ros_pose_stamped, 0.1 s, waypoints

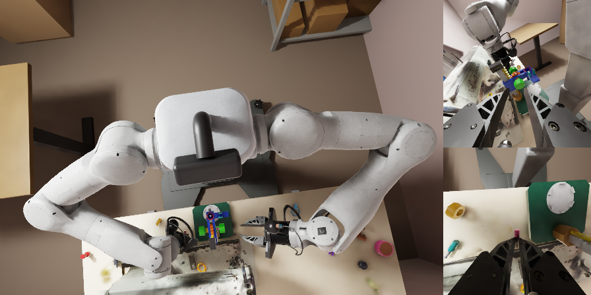R 271 -147 36, -2 16 -99, 10 98 15, 8. L 260 64 190, -8 -86 -50, -89 29 -36, 33. Camera 113 18 1047, -16 2 -99, 14 99 0
right_pose: {position: {x: 0.2711, y: -0.1466, z: 0.0363}, orientation: {x: -0.050, y: -0.996, z: -0.078, w: 0.012}}
right_gripper: {position: 0.0080}
left_pose: {position: {x: 0.2597, y: 0.0644, z: 0.1902}, orientation: {x: 0.437, y: -0.749, z: 0.406, w: 0.289}}
left_gripper: {position: 0.0331}

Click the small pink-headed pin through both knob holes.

right_pose: {position: {x: 0.2668, y: -0.1282, z: 0.0956}, orientation: {x: -0.209, y: -0.959, z: -0.186, w: 0.046}}
right_gripper: {position: 0.0000}
left_pose: {position: {x: 0.2577, y: 0.0514, z: 0.2242}, orientation: {x: 0.236, y: -0.852, z: 0.438, w: 0.165}}
left_gripper: {position: 0.0324}
